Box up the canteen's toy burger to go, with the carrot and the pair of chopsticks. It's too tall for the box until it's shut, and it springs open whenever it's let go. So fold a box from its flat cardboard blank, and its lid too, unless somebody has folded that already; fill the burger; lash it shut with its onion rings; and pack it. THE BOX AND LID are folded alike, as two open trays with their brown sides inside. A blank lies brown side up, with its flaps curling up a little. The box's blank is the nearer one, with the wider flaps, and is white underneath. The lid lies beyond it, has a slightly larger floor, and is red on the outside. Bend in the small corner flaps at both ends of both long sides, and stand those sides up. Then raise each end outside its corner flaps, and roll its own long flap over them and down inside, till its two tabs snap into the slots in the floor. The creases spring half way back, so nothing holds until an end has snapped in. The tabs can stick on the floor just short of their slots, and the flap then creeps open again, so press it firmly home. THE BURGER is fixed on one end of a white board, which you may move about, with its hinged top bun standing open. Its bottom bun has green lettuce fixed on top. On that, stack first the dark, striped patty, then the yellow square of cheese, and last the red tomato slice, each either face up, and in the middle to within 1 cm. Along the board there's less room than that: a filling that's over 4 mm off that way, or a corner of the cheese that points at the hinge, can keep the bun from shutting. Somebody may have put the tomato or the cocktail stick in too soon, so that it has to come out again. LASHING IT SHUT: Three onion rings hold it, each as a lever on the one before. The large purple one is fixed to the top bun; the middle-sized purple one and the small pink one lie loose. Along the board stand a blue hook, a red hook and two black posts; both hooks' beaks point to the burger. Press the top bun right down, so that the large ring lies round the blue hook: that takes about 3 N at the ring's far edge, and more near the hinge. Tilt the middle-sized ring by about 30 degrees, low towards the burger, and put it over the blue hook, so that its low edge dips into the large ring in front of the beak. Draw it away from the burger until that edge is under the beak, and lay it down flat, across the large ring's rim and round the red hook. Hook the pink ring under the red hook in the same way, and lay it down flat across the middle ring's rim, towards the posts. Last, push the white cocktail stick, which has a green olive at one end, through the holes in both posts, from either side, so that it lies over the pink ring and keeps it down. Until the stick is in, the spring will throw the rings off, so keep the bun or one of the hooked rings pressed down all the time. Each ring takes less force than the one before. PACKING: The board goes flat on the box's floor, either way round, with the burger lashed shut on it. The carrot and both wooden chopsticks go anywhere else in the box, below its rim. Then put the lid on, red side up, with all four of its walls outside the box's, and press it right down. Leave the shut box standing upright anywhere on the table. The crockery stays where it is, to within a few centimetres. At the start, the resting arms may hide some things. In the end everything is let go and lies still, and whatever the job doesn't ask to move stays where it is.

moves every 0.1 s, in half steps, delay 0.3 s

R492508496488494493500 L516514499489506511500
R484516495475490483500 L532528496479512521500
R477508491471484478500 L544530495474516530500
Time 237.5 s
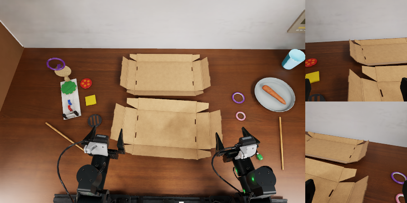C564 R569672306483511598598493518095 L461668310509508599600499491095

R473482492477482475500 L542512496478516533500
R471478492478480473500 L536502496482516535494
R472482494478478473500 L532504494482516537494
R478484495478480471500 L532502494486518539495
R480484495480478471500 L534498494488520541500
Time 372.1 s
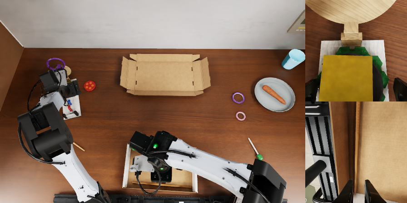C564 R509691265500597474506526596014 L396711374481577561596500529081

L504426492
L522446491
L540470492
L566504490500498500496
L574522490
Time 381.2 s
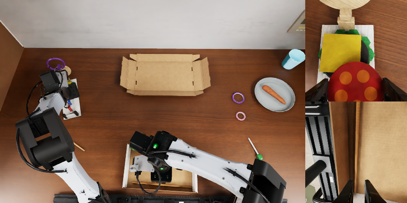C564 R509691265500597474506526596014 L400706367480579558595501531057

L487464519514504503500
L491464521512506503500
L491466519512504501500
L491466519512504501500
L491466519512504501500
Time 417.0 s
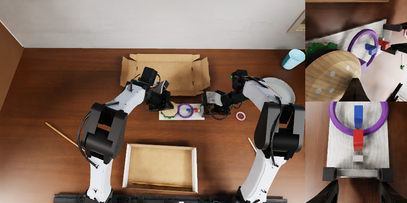C564 R561712339443582499501501600045 L526703341570571497571430499000

L480522509501494510500
L480522509501494510500
L478522507501494510500
L478522507501494510500
L478522507501494510500
L478522507499494510500
L478522507501494510500
L478522507501494510500
L478522507499494510500
L478522507501494510500
R520484499 L478522507501494510500
R540468498 L478522507501494510500
R546444503 L478522507501494510500
R549430515508502500500 L478522507499494510500
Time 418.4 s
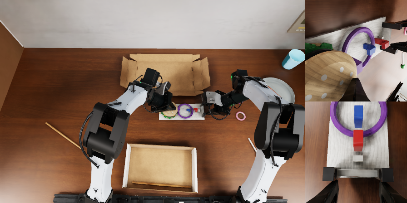C564 R561711339443582499500502600045 L528704340571571496571429498000

R551444519514518501500 L478522507501494510500
R551468517514532503500 L480522507501494510500
R552490505510544507507 L478522507499494510500
R549508489499550512507 L478522507501494510500
R549516485495554516507 L480522507501494510500
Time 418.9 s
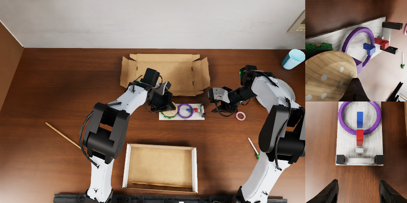C564 R566701339443582503503499600045 L528704340571571496571429498000

R549514487493556516500 L478522507499494510500
R549512487493556518506 L478522507501494510500
R547510487495556518500 L478522507501494510500
R547512485495556520505 L478522507501494510500
R547514483493556520500 L478522507501494510500
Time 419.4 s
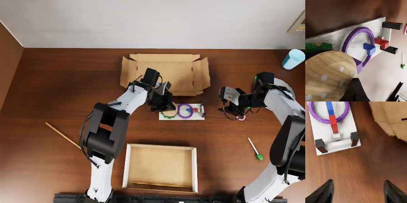C564 R575701342443577528531489594056 L528704340571571496571429498000

R549516485493556520506 L478522507499494510500
R549516485493558520500 L478522507499494510500
R549518483493558522505 L480522507501494510500
R551520483491558523500 L480522509501494510500
R553524483491558523506 L478522507499494510500
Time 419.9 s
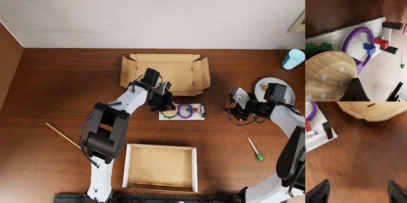C564 R584700344451569553562485577065 L528704340571571496571429498000

R557524485491558521500 L478522507501494510500
R559526483491560521505 L480522507501494510500
R563528484493562520500 L478522507501494510500
R549528483491548517500 L478522507501494510500
R549530481489546515500 L478522507499494510500
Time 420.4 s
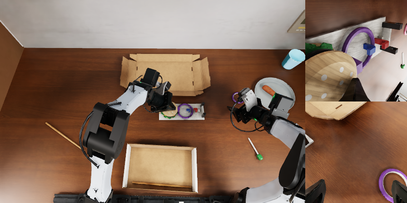C564 R591700345462560571583489554073 L528704340571571496571429498000

R549526485493544512500 L478522507499494510500
R551524485493544510500 L480522507501494510500
R545526483490536509500 L480522509501494510500
R543524484492534508508 L478522507501494510500
R545522485494532506508 L478522507501494510500
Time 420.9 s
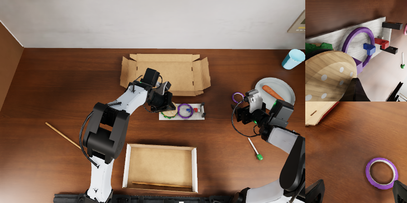C564 R596701345473556578593495536075 L528704340571571496571429498000

R545524483494534506500 L478522507501494510500
R545524483494536506500 L480522507501494510500
R543526482492534506500 L478522507501494510500
R537526482492528506500 L478522507499494510500
R531524484492520504500 L478522507499494510500
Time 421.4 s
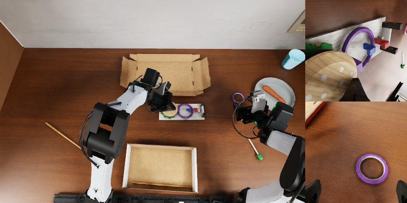C564 R600701345482554582597498523082 L528704340571571496571429498000

R527524484492516502500 L480522507501494510500
R527524484492514500500 L480522509501494510500
R527524484492514500500 L478522507501494510500
R527524484492514500500 L478522507501494510500
R521522485494512500500 L478522507499494510500
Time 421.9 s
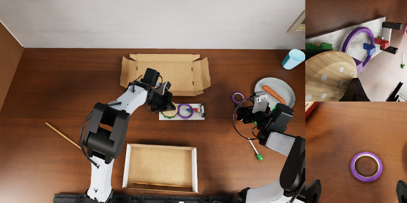C564 R601701345486553584599500516082 L528704340571571496571429498000

R511518489494508500500 L478522507501494510500
R506514494 L480522507501494510500
R502510498 L478522507501494510500
R500510498 L478522507501494510500
R498508498 L478522507499494510500
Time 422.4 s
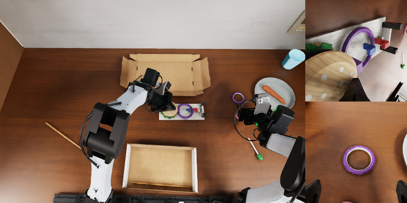C564 R605703344491555583599500510082 L528704340571571496571429498000

R498506498 L478522507499494510500
L480522507501494510500
L480522509501494510500
L478522507501494510500
L478522507501494510500
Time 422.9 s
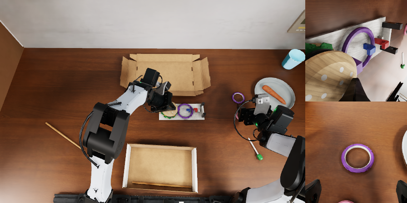C564 R605704343492556583600500510082 L528704340571571496571429498000

L478522507501494510500
R495514526 L478522507501494510500
R493526552 L478522507501494510500
R498522564 L478522507501494510500
R496500578508498498500 L478522507501494510500
R498488576512500495500 L478522507501494510500
R498490570510500495500 L478522507499494510500
R495492560508500498500 L478522507499494510500
R497488554508500498500 L478522507501494510500
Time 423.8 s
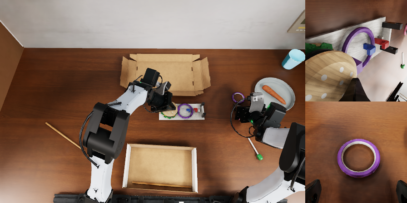C564 R604712349491559580600503509082 L528704340571571496571429498000

R497484550510498497500 L480522509501494510500
R498484542510498495500 L478522507501494510500
R496490534508498496500 L478522507501494510500
R495494526508498496500 L478522507501494510500
R495500524506498498500 L478522507501494510500
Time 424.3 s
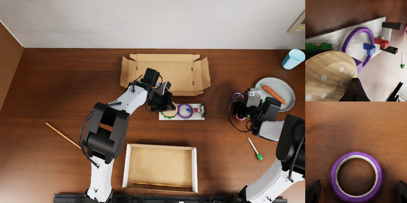C564 R604715356491559581600503509082 L528704340571571496571429498000

R493504520 L480522507499494510500
R493502518 L478522507501494510500
R491502517 L478522507501494510500
R491502515 L478522507501494510500
R491502515 L478522507501494510500
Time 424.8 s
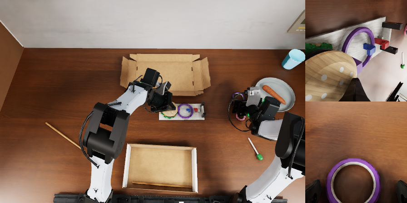C564 R605715358492556582600501509082 L528704340571571496571429498000

R491502515 L478522507501494510500
R491502515 L478522507501494510500
R493502510 L478522507501494510500
R494502504 L478522507501494510500
R496502502 L478522507501494510500
L478522507501494510500
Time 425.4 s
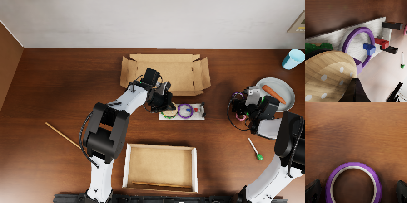C564 R605715359492556583600501509082 L528704340571571496571429498000

L478522507501494510500
L478522507501494510500
L478522507501494510500
R498502498500500500494 L478522507499494510500
R498502500500500500494 L478522507499494510500
R498502498500500500488 L480522507501494510500
R498502498500500500488 L480522509501494510500
R498502498500498500488 L478522507501494510500
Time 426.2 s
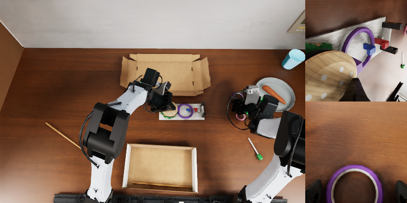C564 R604715360492555583600501509078 L528704340571571496571429498000

R498502498500498500488 L478522507501494510500
R498502498498498500488 L478522507501494510500
R498502498498498500488 L478522507501494510500
R498502498500498500488 L478522507499494510500
R498500498500498500494 L478522507501494510500
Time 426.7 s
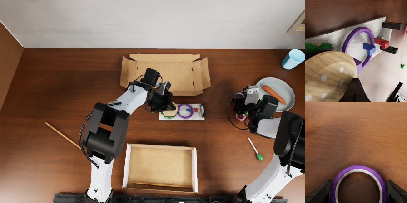C564 R604715360492555583600500509059 L528704340571571496571429498000

R498502498500498500494 L480522507501494510500
R484458493500498500494 L478522507501494510500
R469414490500498500504 L478522507501494510500
R457386488 L478522507501494510500
R460366498514500495500 L478522507501494510500
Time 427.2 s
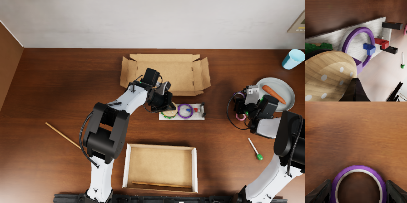C564 R604715360492556583600501509059 L528704340571571496571429498000

R472384502511490489500 L478522507501494510500
R476414497507478484500 L478522507501494510500
R474432501507466480500 L478522507501494510500
R465424514513456477500 L478522507499494510500
R457412520517450475500 L478522507501494510500
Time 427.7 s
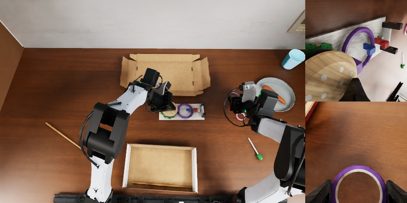C564 R593705354485564575599505516059 L528704340571571496571429498000

R455412521519448475500 L480522507501494510500
R455416521521446477500 L478522507501494510500
R455420521521446477500 L478522507501494510500
R455424519519446477500 L480522507501494510500
R453426519519446479500 L480522507501494510500
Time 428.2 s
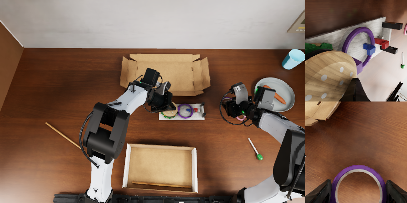C564 R584705348471574560591503541059 L528704340571571496571429498000

R453432519519446479500 L478522507499494510500
R455440519517446481500 L478522507501494510500
R453450517515446481500 L480522507501494510500
R455458515513446481500 L478522507501494510500
R453464513511446483500 L478522507499494510500
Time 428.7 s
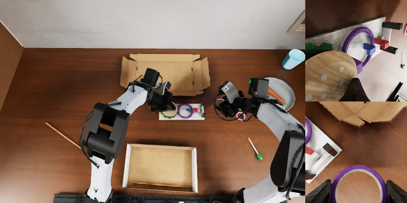C564 R571700344459581541570499571059 L528704340571571496571429498000

R455464515511448483500 L478522507501494510500
R457464514511448483500 L480522507501494510500
R457466514511448483500 L480522507501494510500
R461470516511450481500 L478522507501494510500
R461472514511450481500 L478522507501494510500
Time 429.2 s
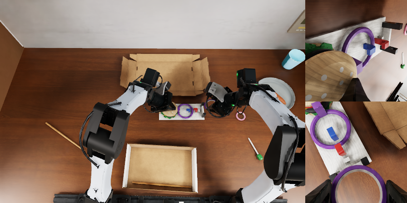C564 R561698340454586521545502589059 L528704340571571496571429498000

R463478514509450481500 L478522507501494510500
R463482516509450483500 L478522507501494510500
R467496522513464487500 L478522507501494510500
R471504524518478491500 L478522507501494510500
R479506521516488495500 L478522507501494510500
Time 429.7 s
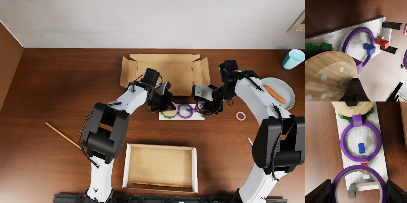C564 R551696336457591499514507599059 L528704340571571496571429498000

R483504523514494497500 L478522507501494510500
R489508521512498497500 L478522507501494510500
R491508519512500497500 L478522507501494510500
R493508514510500497500 L478522507501494510500
R494510508506502498500 L478522507501494510500
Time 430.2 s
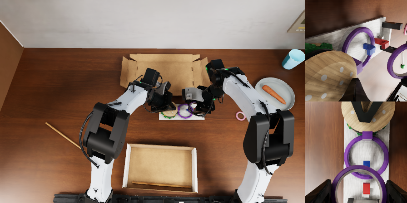C564 R544699337461592495500505600059 L528704340571571496571429498000

R496512508506502498500 L478522507501494510500
R496512508506502498500 L478522507501494510500
R498508508506502498500 L478522507501494510500
R502504508506504498500 L478522507501494510500
R505500510506504498500 L478522507501494510500
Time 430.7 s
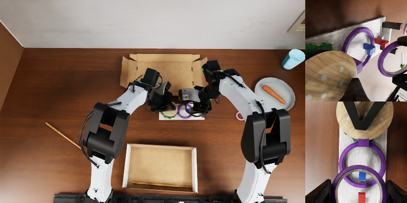C564 R541701337461592497499503600059 L528704340571571496571429498000

R507498510506504498500 L478522507501494510500
R505496510506502498500 L478522507501494510500
R505498510506502498500 L478522507499494510500
R504496508506502498500 L478522507501494510500
R504496506 L478522507501494510500
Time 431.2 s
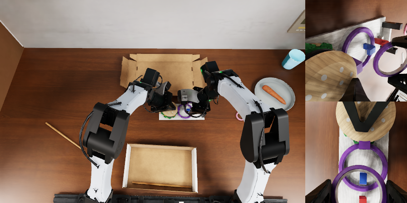C564 R541702337461592497500503600059 L528704340571571496571429498000

R502494504 L480522507501494510500
R500492504 L478522507501494510500
R500492502 L478522507501494510500
R500492502 L478522507501494510500
R500492502 L478522507501494510500
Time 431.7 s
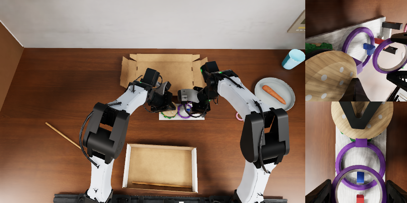C564 R541703338462593498500502600059 L528704340571571496571429498000

R500490502 L478522507501494510500
R500490502 L478522507501494510500
R498502502 L478522507501494510500
R498514502 L478522507501494510500
R498522500 L478522507501494510500
R498524496 L478522507501494510500
R498524496 L478522507501494510500
R498520496 L480522507501494510500
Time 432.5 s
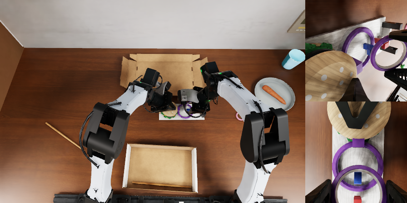C564 R541705339462592500501500600059 L528704340571571496571429498000

R498522496 L478522507501494510500
R498528496 L478522507501494510500
R498534494 L480522507501494510500
R498536492494500498500 L478522507501494510500
R497532490492500498500 L478522507499494510500
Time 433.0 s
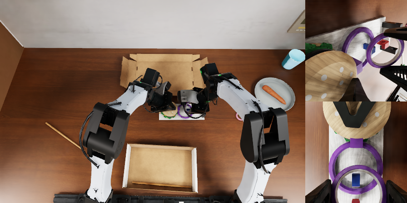C564 R541706340462592502501498600059 L528704340571571496571429498000

R497530490492500498500 L478522507501494510500
R497528490492498498500 L478522507501494510500
R497528490492498498500 L478522507501494510500
R497528490492498498500 L478522507501494510500
R497528490492498498500 L478522507501494510500
